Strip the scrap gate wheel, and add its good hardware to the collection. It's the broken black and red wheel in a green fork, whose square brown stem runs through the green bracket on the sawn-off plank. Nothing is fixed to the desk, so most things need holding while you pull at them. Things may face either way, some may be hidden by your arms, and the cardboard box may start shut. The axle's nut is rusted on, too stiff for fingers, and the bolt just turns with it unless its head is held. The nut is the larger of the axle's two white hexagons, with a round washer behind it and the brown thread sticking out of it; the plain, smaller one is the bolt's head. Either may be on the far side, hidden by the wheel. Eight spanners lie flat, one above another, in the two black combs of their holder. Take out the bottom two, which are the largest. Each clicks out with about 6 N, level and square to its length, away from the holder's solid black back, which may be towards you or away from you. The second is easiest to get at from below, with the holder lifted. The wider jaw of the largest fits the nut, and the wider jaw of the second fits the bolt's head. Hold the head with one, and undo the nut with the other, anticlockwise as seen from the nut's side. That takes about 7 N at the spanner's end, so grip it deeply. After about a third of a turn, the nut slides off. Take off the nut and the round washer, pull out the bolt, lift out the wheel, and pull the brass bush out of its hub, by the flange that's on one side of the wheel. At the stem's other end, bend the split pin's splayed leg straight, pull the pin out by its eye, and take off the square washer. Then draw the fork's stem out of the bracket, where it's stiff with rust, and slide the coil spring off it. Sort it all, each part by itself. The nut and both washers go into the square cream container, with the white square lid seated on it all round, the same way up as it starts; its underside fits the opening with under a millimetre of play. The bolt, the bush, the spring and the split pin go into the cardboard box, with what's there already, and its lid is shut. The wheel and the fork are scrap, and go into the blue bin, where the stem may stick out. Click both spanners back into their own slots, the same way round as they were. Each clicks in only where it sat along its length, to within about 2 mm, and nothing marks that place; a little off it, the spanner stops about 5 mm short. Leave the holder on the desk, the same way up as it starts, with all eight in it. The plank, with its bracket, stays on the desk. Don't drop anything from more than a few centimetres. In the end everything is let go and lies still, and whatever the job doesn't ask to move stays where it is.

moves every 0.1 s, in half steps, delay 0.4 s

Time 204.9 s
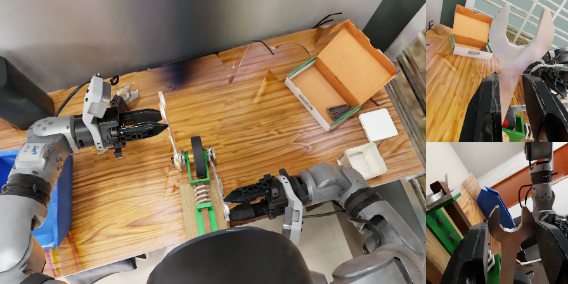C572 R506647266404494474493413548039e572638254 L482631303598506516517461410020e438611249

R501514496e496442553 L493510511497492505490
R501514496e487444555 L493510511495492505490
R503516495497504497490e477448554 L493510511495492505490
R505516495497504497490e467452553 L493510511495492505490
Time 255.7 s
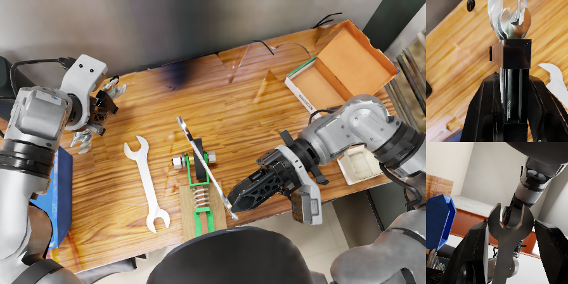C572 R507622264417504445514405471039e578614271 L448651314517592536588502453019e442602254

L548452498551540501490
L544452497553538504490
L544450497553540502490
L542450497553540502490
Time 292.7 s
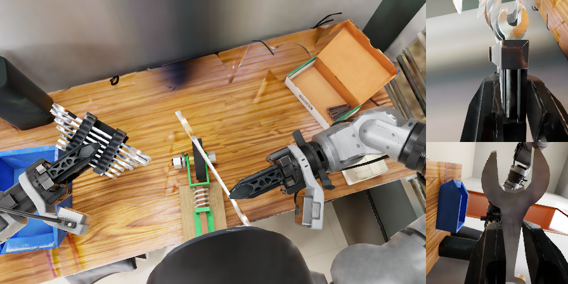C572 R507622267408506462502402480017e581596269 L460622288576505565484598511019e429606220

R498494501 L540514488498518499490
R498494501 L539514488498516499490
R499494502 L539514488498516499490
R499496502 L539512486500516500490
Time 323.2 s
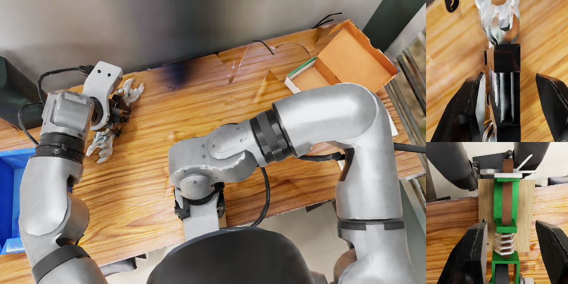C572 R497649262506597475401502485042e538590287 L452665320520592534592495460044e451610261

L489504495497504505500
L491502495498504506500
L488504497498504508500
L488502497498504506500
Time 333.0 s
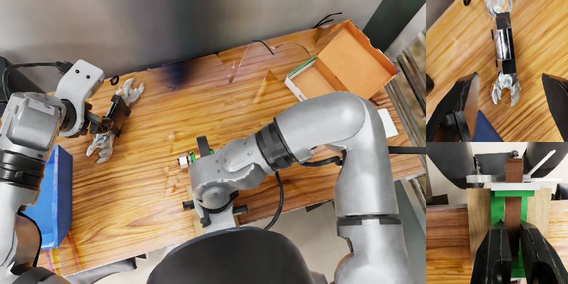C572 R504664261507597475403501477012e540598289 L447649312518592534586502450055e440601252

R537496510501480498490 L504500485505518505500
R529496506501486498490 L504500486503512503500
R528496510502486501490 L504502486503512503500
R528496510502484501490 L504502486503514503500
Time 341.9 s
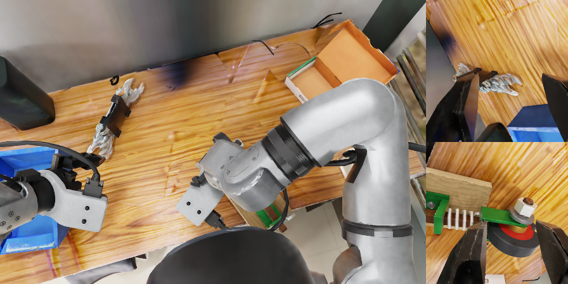C572 R502652283498598519421487560042e539584286 L455639281537584540468552421055e431594216

R489504510508520502500e474500495
R494506507506520502500
R496508507504522501500
R494506509506520502500
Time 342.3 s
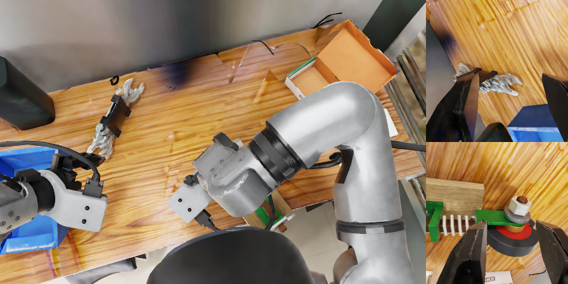C572 R500652284499597523428483568042e535587286 L455639281537584540468552421055e431594216

R492504508506520502500e479504494
R496504507504514501500e485496494
R501504502502508499500
R502508501
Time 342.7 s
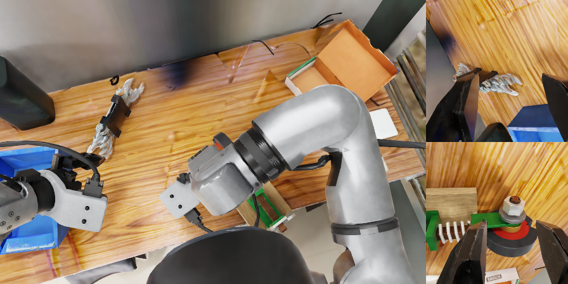C572 R498653285500596527437480575042e531588286 L455639281537584540468552421055e431594216

R502506501
R501504502
R501504502
R501504504
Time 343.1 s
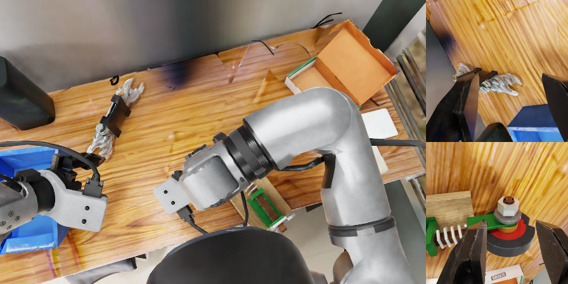C572 R497653286501596529442477578042e529588285 L455639281537584540468552421055e431594216

R501504504
R501504504
R501504504
R501504504
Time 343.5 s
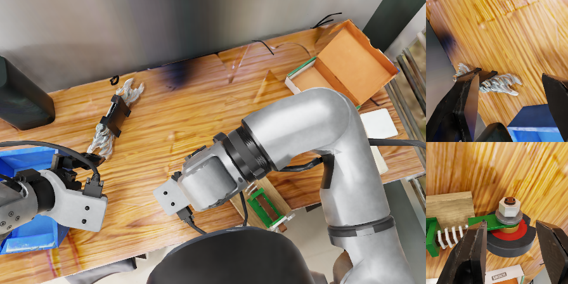C572 R497653286502596529442477579042e529588285 L455639281537584540468552421055e431594216

R501504504
R501504504
R501504502
R501504504
R501504502
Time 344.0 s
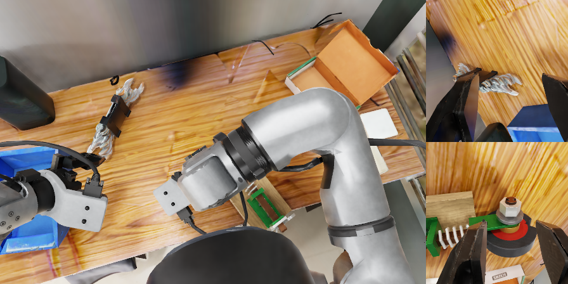C572 R497653286502596528442478579042e529588285 L455639281537584540468552421055e431594216

R501504502
R501504502
R501504504
R501504502
R501504502
R501504504
R501504502
R501504502
R499504504
R501504502
R501504502
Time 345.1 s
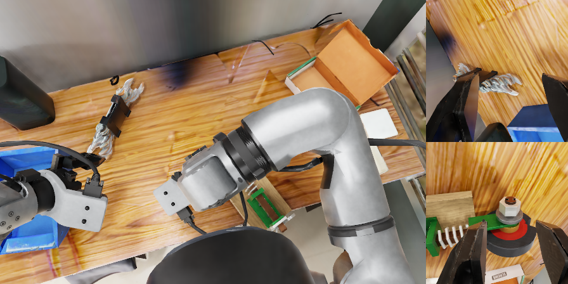C572 R497653286502596529442478579042e529588285 L455639281537584540468552421055e431594216

R500514506
R501522511500500500500
R501528513499502502500
R501526513e500496500
R501524513e497490497
R503522511
R504524507500502500500
R502520507
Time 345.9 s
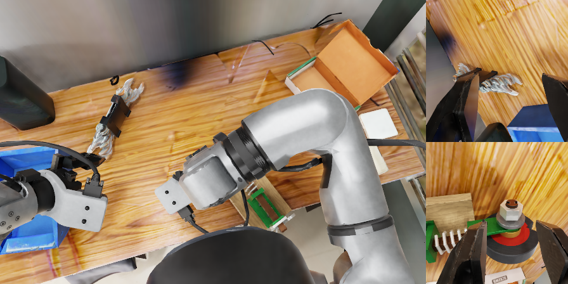C572 R497656287502596528442478579042e529589286 L455639281537584540468552421055e431594216

R502518507
R500514508
R500514508
R500516506e496498499
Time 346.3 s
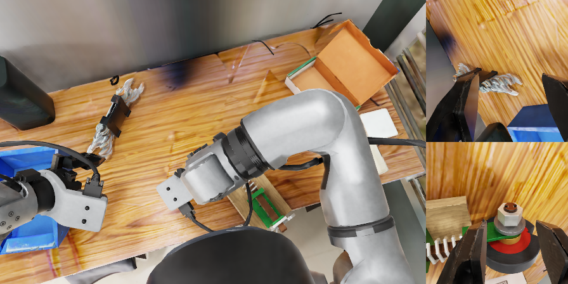C572 R498659288501596528444477579042e529589285 L455639281537584540468552421055e431594216

R500516506e496500499
R501516504
R501516504
R501516504
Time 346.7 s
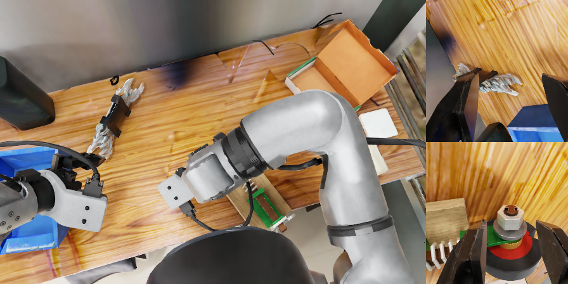C572 R498660289501596529444477579042e529590285 L455639281537584540468552421055e431594216

R502516507
R500516506
R501516504
R501514504
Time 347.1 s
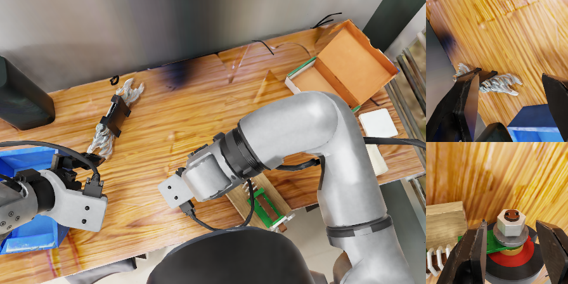C572 R497662289501596529444477579042e528590285 L455639281537584540468552421055e431594216

R503512505
R501508504
R501506502
R501506502
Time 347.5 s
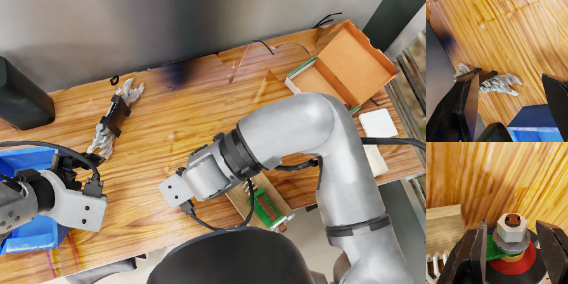C572 R497664290501596529444477579042e528591285 L455639281537584540468552421055e431594216

R501506502
R501506502
R501506502
R501506502
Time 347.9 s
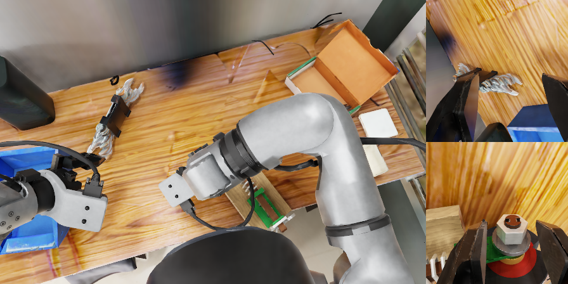C572 R497665290501596529444477580042e528592286 L455639281537584540468552421055e431594216

hold
hold
hold
hold
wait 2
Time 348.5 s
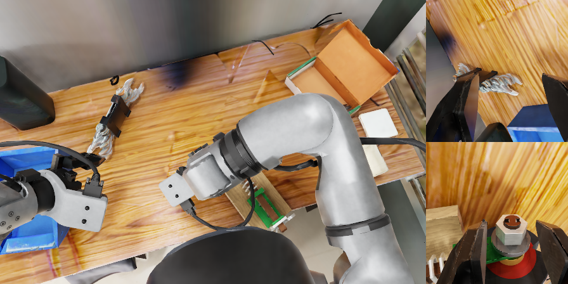C572 R497665291501596529444477579042e528592286 L455639281537584540468552421055e431594216

hold
R500500500499500502460
R501500498499500502460
R500498500499500502472
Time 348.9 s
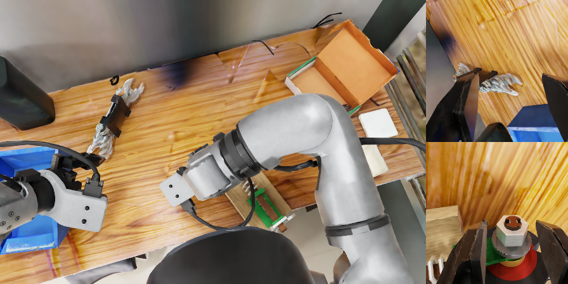C572 R498665291501596529443477579042e528592286 L455639281537584540468552421055e431594216

R502498499500500500475
R501498498500502500475
R502500499500500500475
hold
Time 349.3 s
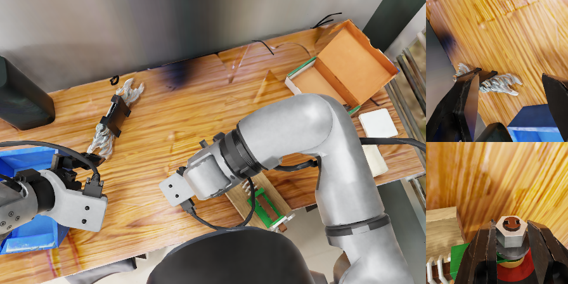C572 R497665291500596529444476579026e528592286 L455639281537584540468552421055e431594216

hold
hold
hold
hold
hold
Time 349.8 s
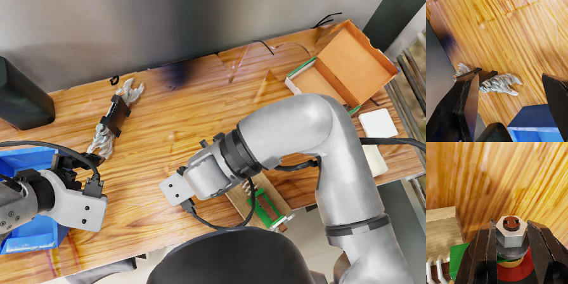C572 R497665291500596530444476579026e528592286 L455639281537584540468552421055e431594216

hold
R493498494
R488498493
R486498490
R488500491
R488500491
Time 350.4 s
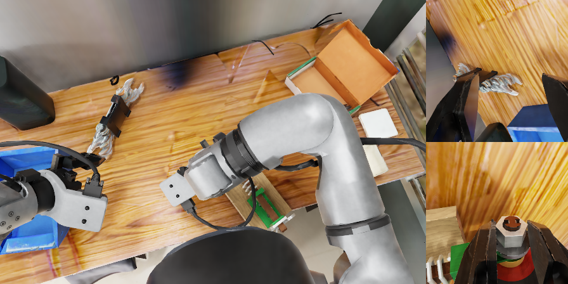C572 R497665291500596529444476579026e528592286 L455639281537584540468552421055e431594216

R488500491
R488498491
R488498493
R488498493
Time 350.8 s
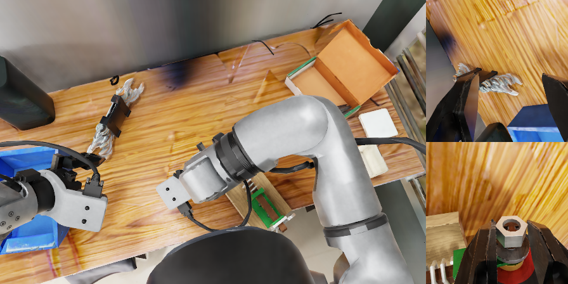C572 R496665289500596530443476579026e526593285 L455639281537584540468552421055e431594216

R489498493
R489486493
R488474493
R488476497
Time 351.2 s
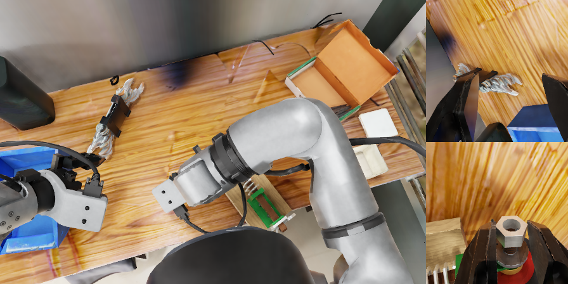C572 R494665288500596529443476579026e525593285 L455639281537584540468552421055e431594216

R492486498e491484494
R496494501
R498498501
R498500501
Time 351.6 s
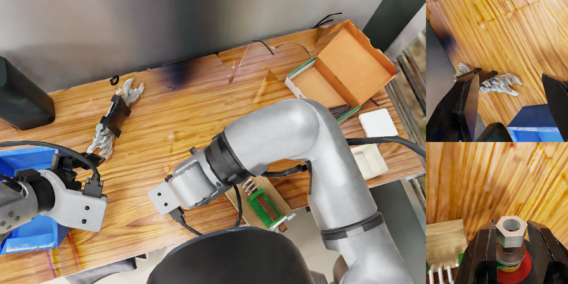C572 R493663287500596529443476579026e524592284 L455639281537584540468552421055e431594216

hold
hold
hold
hold
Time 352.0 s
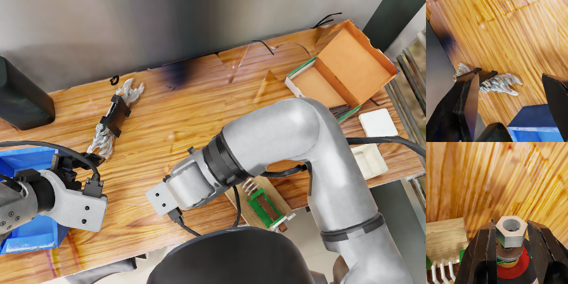C572 R492662286500596529443477579026e523590283 L455639281537584540468552421055e431594216

hold
hold
hold
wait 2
R502458501
